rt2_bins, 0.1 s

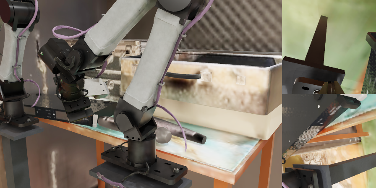R 49 16 105, 49 64 -59, -13 -61 -78, 90. L 3 422 90, 0 -1 -100, 96 28 0, 0. Camera -444 -614 309, 77 59 -22, 61 -79 0

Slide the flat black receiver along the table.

0 127 129 129 129 129 128 0 128 127 128 128 128 128 255
